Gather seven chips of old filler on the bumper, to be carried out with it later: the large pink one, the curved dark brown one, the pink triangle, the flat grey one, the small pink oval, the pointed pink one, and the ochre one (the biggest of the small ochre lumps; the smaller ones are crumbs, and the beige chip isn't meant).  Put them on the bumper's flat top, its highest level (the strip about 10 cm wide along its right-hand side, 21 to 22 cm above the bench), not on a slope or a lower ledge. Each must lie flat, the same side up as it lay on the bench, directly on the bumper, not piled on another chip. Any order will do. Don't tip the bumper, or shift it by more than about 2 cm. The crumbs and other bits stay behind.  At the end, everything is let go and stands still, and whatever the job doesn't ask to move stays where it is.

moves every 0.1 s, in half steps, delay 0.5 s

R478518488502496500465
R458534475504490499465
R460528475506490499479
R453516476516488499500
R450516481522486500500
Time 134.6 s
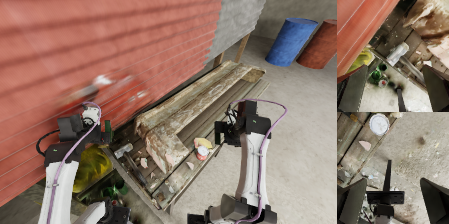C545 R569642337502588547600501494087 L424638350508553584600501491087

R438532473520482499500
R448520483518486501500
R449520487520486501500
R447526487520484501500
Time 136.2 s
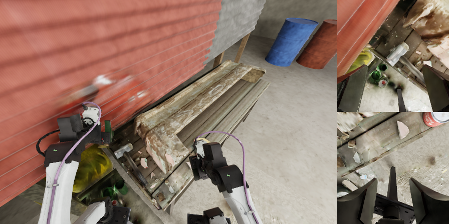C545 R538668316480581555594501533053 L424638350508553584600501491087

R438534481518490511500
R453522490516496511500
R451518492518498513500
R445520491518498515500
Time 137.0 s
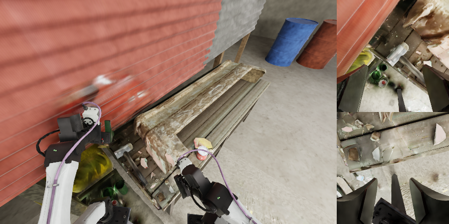C545 R521683305465575556584498554053 L424638350508553584600501491087

R432528484515494519500
R443524490513498516500
R446516497511500516500
R449506501511502518500
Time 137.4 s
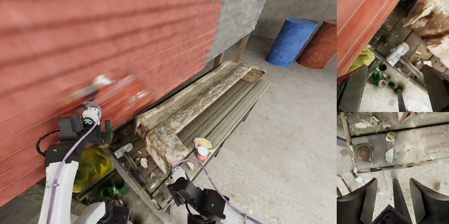C545 R513690300458572556578497562053 L424638350508553584600501491087

R451506502509500518500
R457506501509500516500
R463502502507502515500
R465498500507502515500
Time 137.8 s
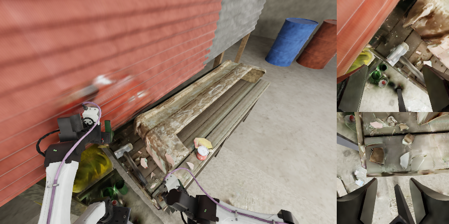C545 R506696296452569555573497568053 L424638350508553584600501491087

R471496501506502513500
R473498502506502511500
R475498502506502511500
R478502500504502511500
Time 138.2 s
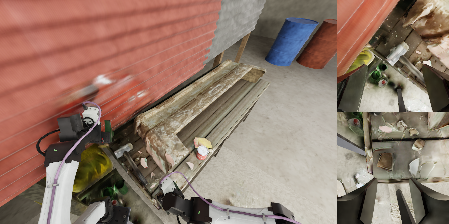C545 R500700295449566555571497570053 L424638350508553584600501491087

R482498501505502509500
R486494502505504509500
R487490502503504509500
R491492505503504509500
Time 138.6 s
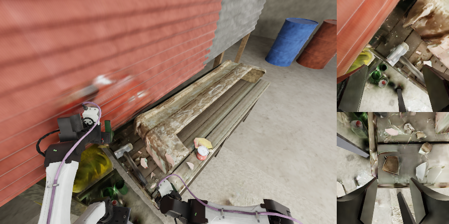C545 R497702294447564555570497571053 L424638350508553584600501491087

R493492505503504507500
R495492505503504507500
R495494503503504505500
R498496502
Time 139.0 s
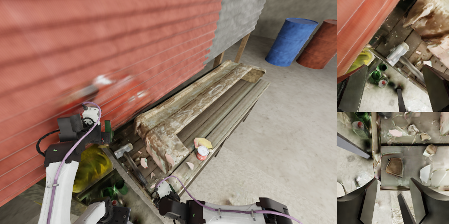C545 R496703293446563555569497572053 L424638350508553584600501491087

hold
hold
hold
hold
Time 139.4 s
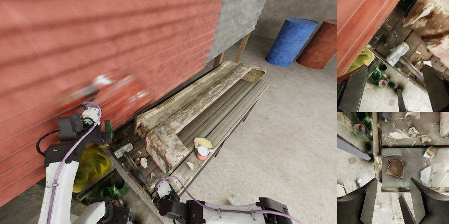C545 R495703294445562556570498571053 L424638350508553584600501491087

hold
R492516509498500502500
R484530520
R478542525496500501500
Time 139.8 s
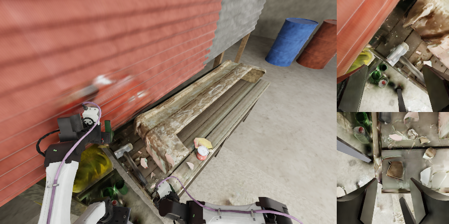C545 R495702294445561557571498570053 L424638350508553584600501491087

R471542526495496505500
R471530515496492510500
R472516507498492514500
R473506502498492512500
R482508501499492508500
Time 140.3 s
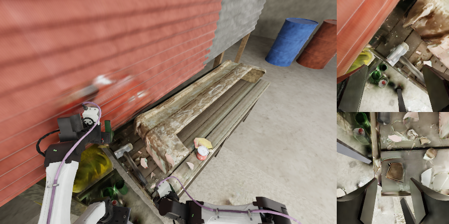C545 R494705296446561558572499569053 L424638350508553584600501491087

R487510502499492504500
R492512501500494502500
R492508501500494500500
R492506501500494500500
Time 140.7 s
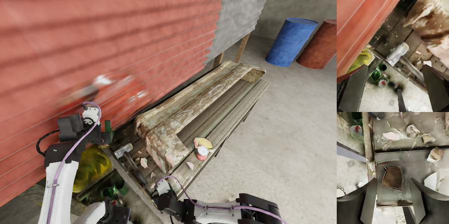C545 R493712298446562557573500568053 L424638350508553584600501491087

R494504501500494500500
R496504499498494500500
R498504500498494498500
R498504500498494498500
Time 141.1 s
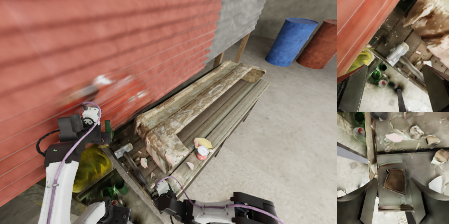C545 R492714298445561557573502569053 L424638350508553584600501491087

R498502500498494498495
R498500500498494498495
R500500498498496498492
R498500498498498498492
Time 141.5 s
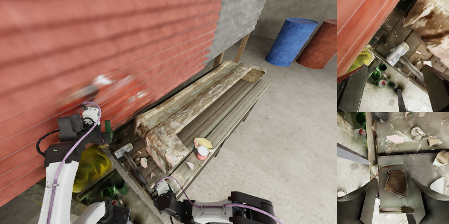C545 R491714298444560557573503569053 L424638350508553584600501491087

R500500498498498498492
R500500498498498500492
R500500498498498498492
R500500498498500500492
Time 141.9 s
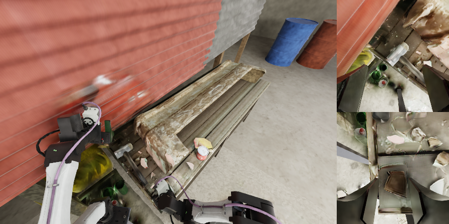C545 R491714298443560556572503570047 L424638350508553584600501491087

R500500498500500500492
R500498498500500500495
R500498498500500500495
R500488498500500500506
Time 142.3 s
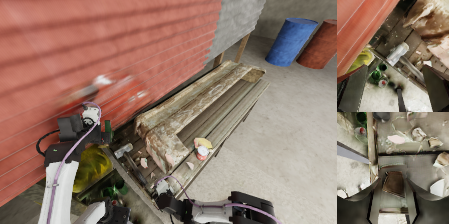C545 R491714298443560556571503570036 L424638350508553584600501491087

R501478496
R505460493
R506444491
R503456492
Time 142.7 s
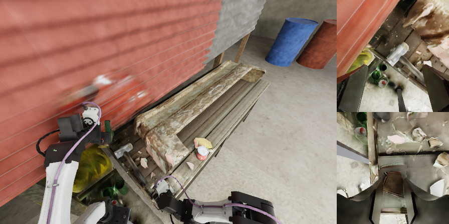C545 R491714298443561556571502570034 L424638350508553584600501491087

R505480495
R509502497497504491500
R506502499499504494500
R500496500
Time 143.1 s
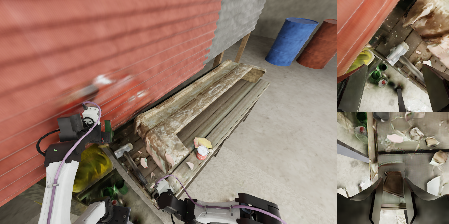C545 R492711298443560555571503571034 L424638350508553584600501491087

R496492501
R493492503
R497494506
R499498504
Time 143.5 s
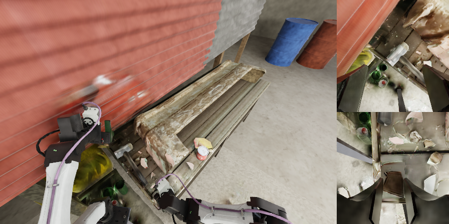C545 R493707297443561555570502571034 L424638350508553584600501491087

hold
hold
hold
hold
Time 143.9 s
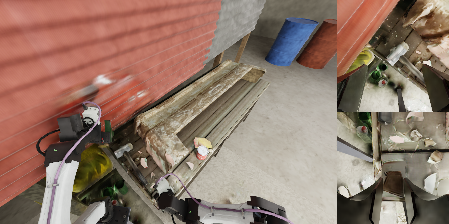C545 R492707297443562554570502571034 L424638350508553584600501491087

hold
hold
R501472508500502502500
R505444517500504502500
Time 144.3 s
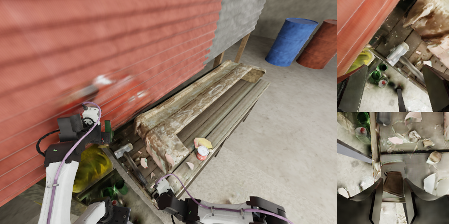C545 R492707297444561556571502570034 L424638350508553584600501491087

R508404534502510502500
R516384547502512500500
R529386554499514494500
R539398555498514487500
R545408556494514485500
R545412558494514485500
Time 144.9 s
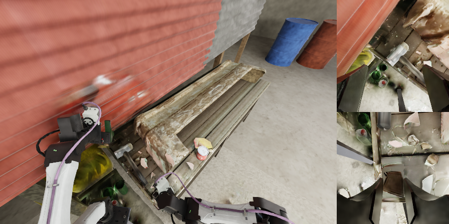C545 R491701298444560557573503569034 L424638350508553584600501491087

R545422569494516485500
R544430573493518485500
R549440583492520486500
R548444589494520489500
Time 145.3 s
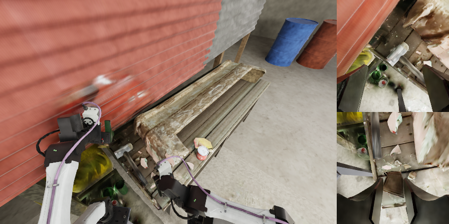C545 R492678310448555566581506559034 L424638350508553584600501491087

R547462583493516491500
R538474573493512491500
R535482567493510493500
R523492543495504495500
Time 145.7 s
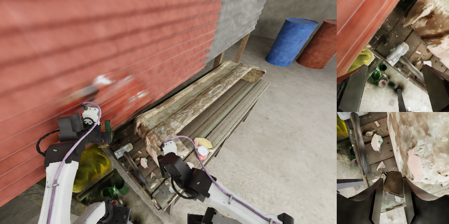C545 R498661324461556573589504545034 L424638350508553584600501491087

R524494547497504495500
R527494555497506495500
R532488574496510497500
R523494557498506498500
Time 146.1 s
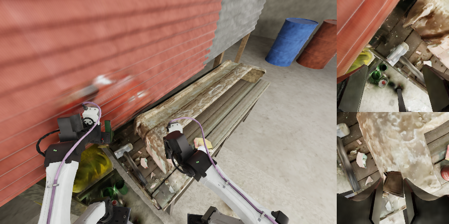C545 R505652339474557578595502530034 L424638350508553584600501491087

R523498553498506498500
R526500559498506498500
R533494579498510498500
R526498561
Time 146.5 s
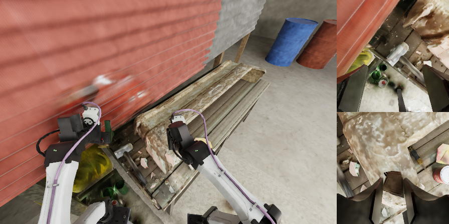C545 R509650349481558579597501522034 L424638350508553584600501491087

R524502559500504500500
R528504564500504500500
R533502581500508500500
R523500567
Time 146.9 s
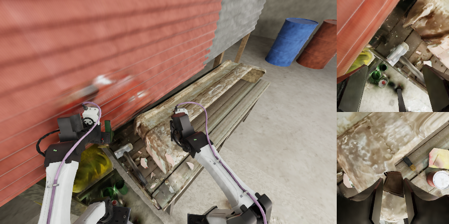C545 R514649359488559580599501514034 L424638350508553584600501491087

R523504565502504500500
R527502569502504500500
R534502585504508501500
R527504568
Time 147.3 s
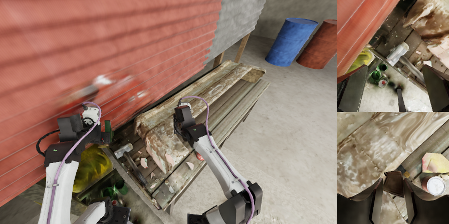C545 R519649369495560580600500506034 L424638350508553584600501491087

R527510566502504500500
R528506574502504498500
R537504592504508499500
R531512566
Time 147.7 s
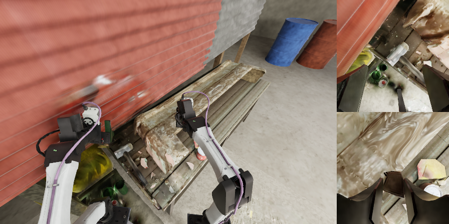C545 R523650379501560580600500499034 L424638350508553584600501491087

R533520558498504498500
R531518554498504498500
R534512563
R533520546496504497500
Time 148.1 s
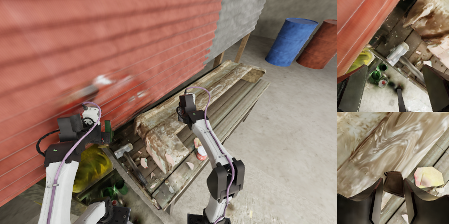C545 R527651390505559580600500493034 L424638350508553584600501491087

R529528533494502497500
R524528526494500497500
R524526526494500497500
R524524524494500497500
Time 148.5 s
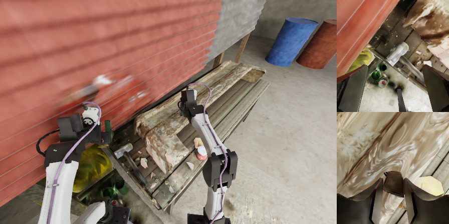C545 R530651400509558581599501489034 L424638350508553584600501491087

R525524522494500497500
R520524514494500497500
R519528509492498497500
R517532507490498496500
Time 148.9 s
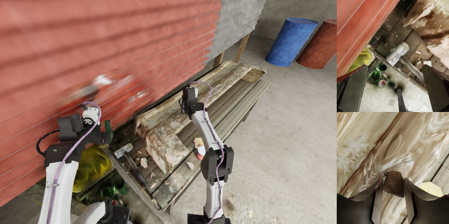C545 R533653406511558581599501486034 L424638350508553584600501491087

R515536505489498496500
R515532505490498496500
R516526503492498497500
R516520503494498497500
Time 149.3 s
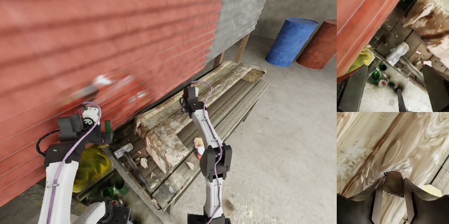C545 R534654409512558581599501485034 L424638350508553584600501491087

R515520505494498497500
R515520505494498497500
R515520505494498497500
R514518502
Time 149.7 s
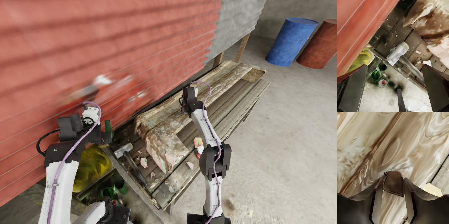C545 R534656409512559579599500485034 L424638350508553584600501491087

R508514501
R500508500
R494506499
R494506499
R496504499
hold
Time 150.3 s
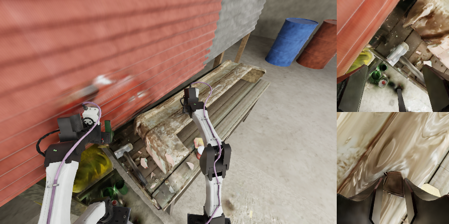C545 R536658409513560579599499484034 L424638350508553584600501491087

hold
hold
R500502500500500502514
R500500500500500502514
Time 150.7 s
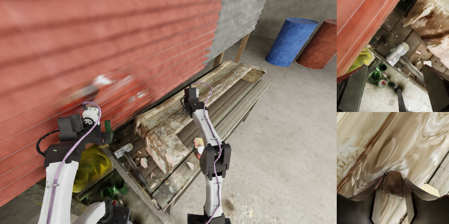C545 R536658409513561578599498486034 L424638350508553584600501491087

R500500500500500500510
R500500500
hold
hold
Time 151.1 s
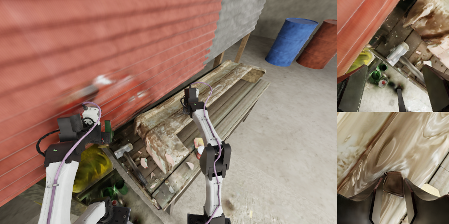C545 R536659409512561578599498486035 L424638350508553584600501491087

R500488500504502501500
R500476500506502499500
R502458500513502498500
R502440500517502497500
R489418480514492498500
R478396462512482500500
R464388439510468502490
R449384420508458503490
R450398425506462503494
R441422419502456500500
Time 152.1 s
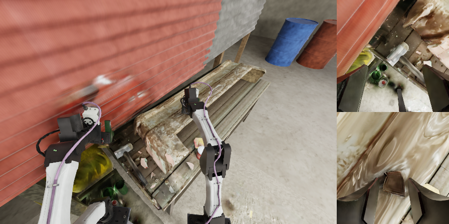C545 R536659409512561578599498486047 L424638350508553584600501491087

R433448416496450499500
R445460428496458499500
R443462419496456499500
R440464413496452499500
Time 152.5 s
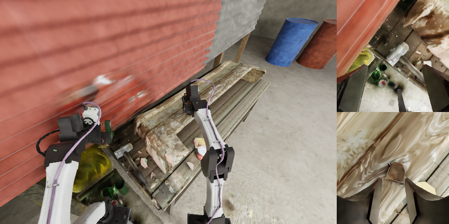C545 R534650404503561579600498497037 L424638350508553584600501491087

R450466425496460499500
R445466420496456499500
R442468413496450499500
R452468425498460500500
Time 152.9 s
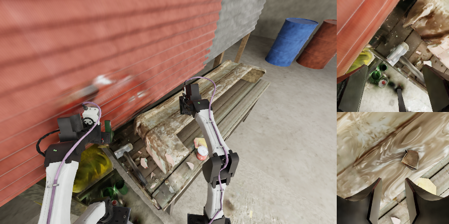C545 R526645396488564576599499516037 L424638350508553584600501491087

R447468416498456500500
R444472409496452497500
R438482400494444497500
R435486396493440495500
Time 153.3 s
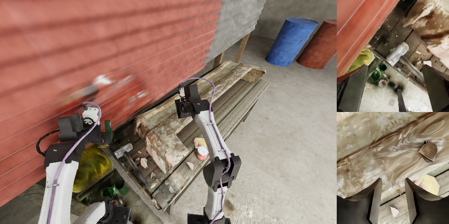C545 R520645388476568569594499534037 L424638350508553584600501491087

R437490394493438495500
R441492395493438493500
R443494395495438493500
R445496395495438493500
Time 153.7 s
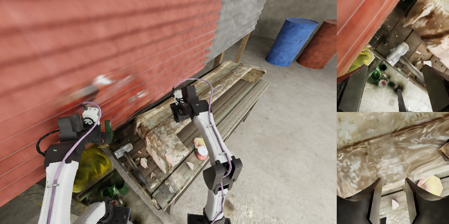C545 R513645379464571560585499552037 L424638350508553584600501491087

R448500398495438493500
R452506399495438493500
R456512401495438491500
R458518403494438489500
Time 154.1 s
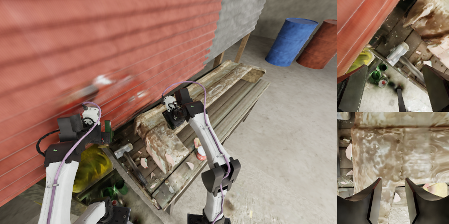C545 R504648368452576544568500574037 L424638350508553584600501491087

R459522408496438489500
R462530412494440489500
R465540417494440487500
R467546419493440485500
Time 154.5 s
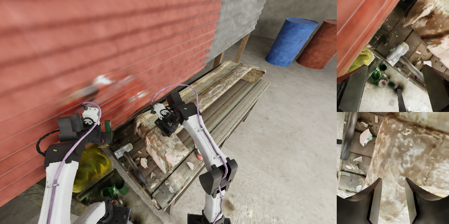C545 R496650357447580527544500590037 L424638350508553584600501491087

R468554424493440483500
R472560428493440483500
R477566431493442481500
R481566436495442481500
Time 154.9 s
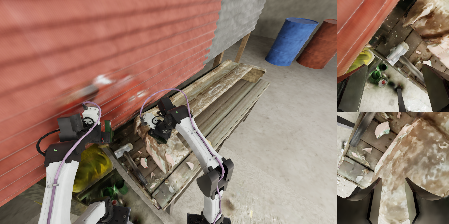C545 R489654347446584511517498599037 L424638350508553584600501491087

R484566440499442482500
R489570445501442480500
R494572452503442480500
R495574461505442481500
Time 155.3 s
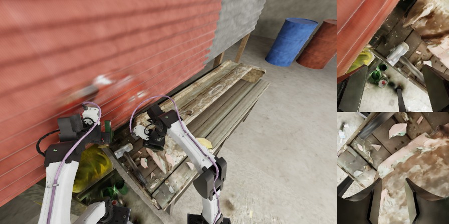C545 R483661339452588497489497599037 L424638350508553584600501491087

R498576467507442483500
R496578473511442484500
R497580479513440486500
R496580485514440488500
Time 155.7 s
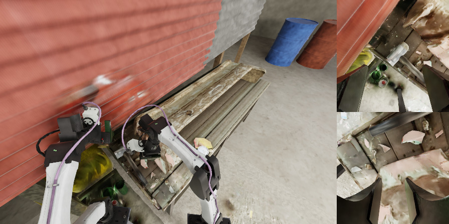C545 R479671331461591485462499592037 L424638350508553584600501491087

R499582492514442488500
R503576494514448490500
R503562496514456492500
R503552496511462494500
